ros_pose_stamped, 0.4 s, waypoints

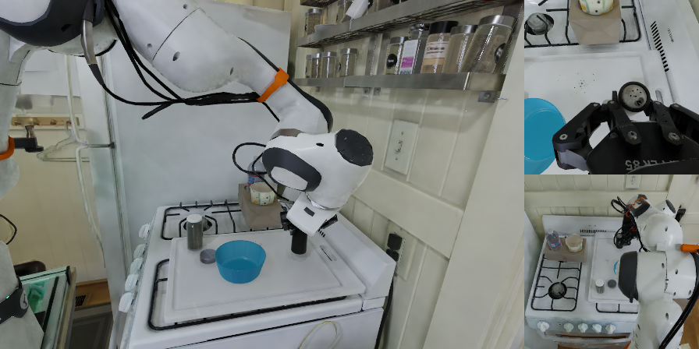R 639 -55 145, 21 58 -79, 95 -32 1, 39. Camera 246 -548 498, 46 83 -32, 88 -46 6
pose: {position: {x: 0.6388, y: -0.0548, z: 0.1447}, orientation: {x: -0.766, y: -0.553, z: -0.270, w: 0.186}}
gripper: {position: 0.0388}

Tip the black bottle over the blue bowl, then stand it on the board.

pose: {position: {x: 0.5379, y: -0.0619, z: 0.1949}, orientation: {x: -0.822, y: -0.556, z: -0.105, w: 0.073}}
gripper: {position: 0.0000}
